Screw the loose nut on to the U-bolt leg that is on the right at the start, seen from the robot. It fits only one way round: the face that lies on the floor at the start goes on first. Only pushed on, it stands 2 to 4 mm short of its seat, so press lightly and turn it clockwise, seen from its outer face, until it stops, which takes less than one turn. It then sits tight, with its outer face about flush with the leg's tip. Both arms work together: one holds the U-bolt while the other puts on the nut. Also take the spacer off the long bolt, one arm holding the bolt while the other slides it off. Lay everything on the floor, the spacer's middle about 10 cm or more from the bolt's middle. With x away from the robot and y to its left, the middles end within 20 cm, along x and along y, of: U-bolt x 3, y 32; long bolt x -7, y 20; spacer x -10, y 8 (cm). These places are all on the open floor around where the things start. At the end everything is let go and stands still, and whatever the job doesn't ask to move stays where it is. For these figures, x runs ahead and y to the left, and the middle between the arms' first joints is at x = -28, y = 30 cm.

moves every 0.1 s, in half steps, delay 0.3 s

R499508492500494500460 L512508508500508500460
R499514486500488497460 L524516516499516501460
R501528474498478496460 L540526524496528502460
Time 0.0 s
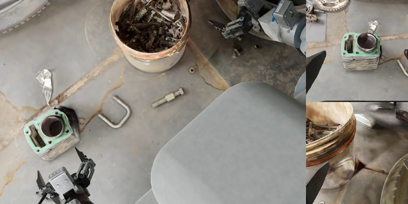C581 R539804361433557547554495584101e646716270 L441808266457561567584499554102e517730143

R501534466498472496464 L552534532497536500476e422510482
R506528481500484494476 L531524519497522500487e444508488
R503526481498484496487 L532526521497524500495
R497530470498474496500 L549530532497534500500
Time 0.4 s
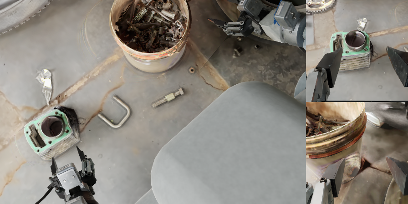C581 R538807357428557539544495590055e647715274 L448812270468561572591500541057e511731141

R503526481501482496500 L528524520499522501500
R503526481500482497500 L531524519499522501500
R501532469498474496500 L548532527496534502500
R503524484498484496500 L531522522497524500500
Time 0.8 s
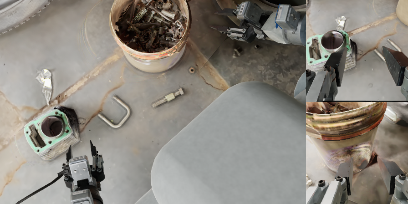C581 R538813352425560527530494595036e648714281 L455817275482562576597501522049e499733140

R502524483498484496500 L530522521497522500500
R498530469498474496500 L547532528496532502500
R500524482500482497500 L530524521499524501500
R503524481500484497500 L530524521499524501500
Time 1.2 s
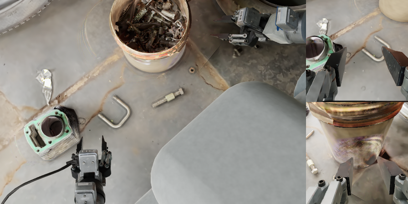C581 R538818347423562516516494599036e647714286 L463822280496563577600502504049e490736142

R501532469500474494500 L547534525496532502500
R502524483500482497500 L531522522499522501500
R500522484500484497500 L530522521499524501500
R502532470500476494500 L546532527496534502500
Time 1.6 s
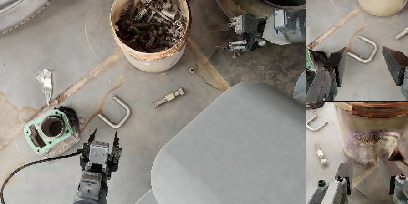C581 R538823342423563504500494600036e646715292 L472827284511565575599502484049e482741147

R500522482500482497500 L528522522499522501500
R499522483500482497500 L528524522499522501500
R501530472498474496500 L547534525496534502500
R500522482500484497500 L528520525497522500500
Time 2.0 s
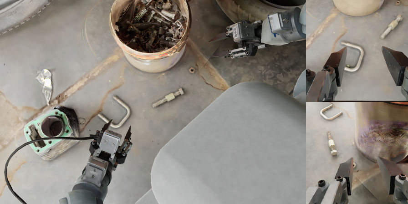C581 R538828337425565492485495599036e644717298 L479832290525566571594503465049e474746154

R500524484500484497500 L528522525497522500500
R500530470498474496500 L547534525497532500500
R499522483500482497500 L530520524499522501500
R499522483500484497500 L528524522497522503500
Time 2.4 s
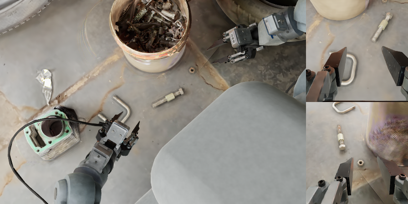C581 R538832332428567481471496596036e641720301 L487837294537568564586502448049e468751162

R501532469498476496500 L546534527496534502500
R496522480500484497500 L533520526500524500500
R498520485500486497500 L522522520499520501500
R500522479500480497500 L532528515496524502500
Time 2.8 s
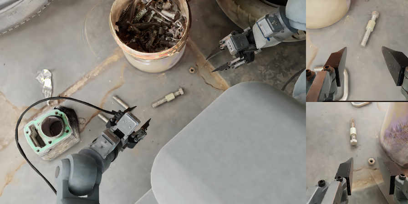C581 R538837327434569470456497590036e638724305 L495842298548569554573502432049e464755173

R497522479499482499500 L533522526497522500500
R498514490499490499500 L515514513499512501500
R499512492499492499500 L512514508499510501500
R498512490500490497500 L517514507499514501500
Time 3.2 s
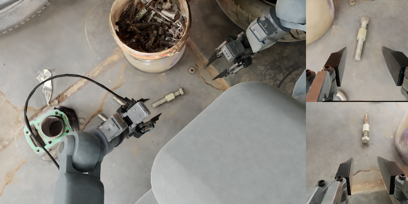C581 R538842322440570461445498583036e634728307 L502846303557570544561501421049e461759185

R498512487500492497500 L516512515500512500500
R498508490500494500500 L512510511500510500500
R499508492500494500500 L509510505497508500500
R498508493500494500500 L509508508499508501500
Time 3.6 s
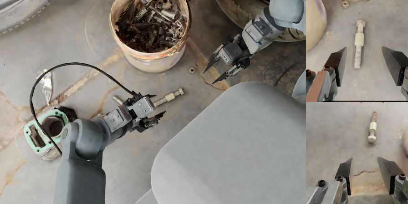C581 R538844320444570457439499579036e631730309 L506848305560570539553501415049e460760192

R497508492499494499500 L510508509500508500500
R499508492499494499500 L512508508500508500500
R498506496 L506508505
R500504497 L501504501
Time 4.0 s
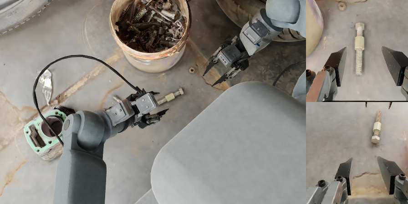C581 R538846319446571454435500576036e630732309 L508850306562570535548501412049e460761197

hold
hold
hold
L509506511500502500483
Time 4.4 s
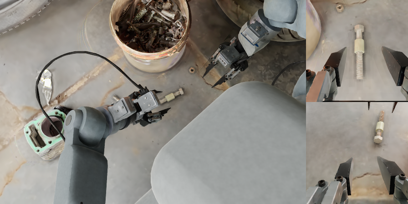C581 R538846318447571453434500575036e629733310 L509851307563570533546501411049e460761200

L520512520500502500483
L517506517500500500489
L507516507
L502524504
L504524504
